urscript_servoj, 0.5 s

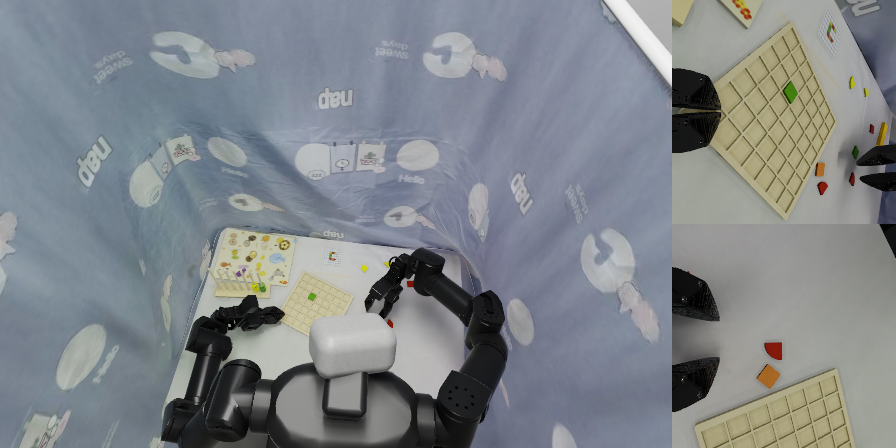R joints -64 -33 87 -69 -3 -21 76, 388 -94 50, -37 29 -88, 62 79 1, 37. L joints 14 29 6 -94 -4 4 -65, 367 239 15, 34 -72 -61, -91 -42 -1, 0. Camera -95 15 1438, 52 3 -85, 8 -100 1
servoj([-1.1233, -0.5684, 1.5237, -1.1994, -0.0580, -0.3707, 1.3260]) # right
rq_move(154) # right
servoj([0.2424, 0.5143, 0.1070, -1.6404, -0.0766, 0.0717, -1.1266]) # left
rq_move(255) # left

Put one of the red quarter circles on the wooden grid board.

servoj([-1.1295, -0.5617, 1.5274, -1.0828, 0.0513, -0.6898, 1.3903]) # right
rq_move(151) # right
servoj([0.2441, 0.5133, 0.1053, -1.6353, -0.0810, 0.0804, -1.1229]) # left
